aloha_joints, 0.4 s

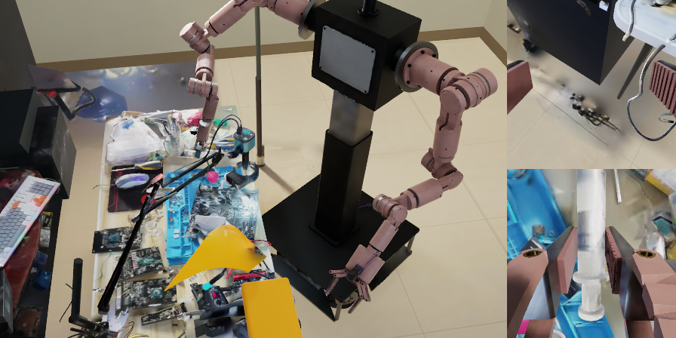R joints -56 59 50 -88 37 95 105, 446 -391 71, 12 -22 -97, -85 -52 1, 21. L joints -82 -99 94 -98 18 42 -25, 583 443 82, 75 0 -67, 1 -100 1, 81. Torso joints 197. Base. Camera 1385 921 1512, -50 -52 -69, -73 69 0
[-1.428, -1.726, 1.637, -1.718, 0.320, 0.742, -0.431, 1.00, -0.976, 1.023, 0.865, -1.534, 0.638, 1.651, 1.826, 0.26, 0.197, 0.000, 0.000, 0.000]

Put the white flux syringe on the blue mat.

[-1.428, -1.726, 1.637, -1.718, 0.320, 0.742, -0.431, 1.00, -0.961, 1.011, 0.864, -1.529, 0.650, 1.634, 1.757, 0.11, 0.197, 0.000, 0.000, 0.000]
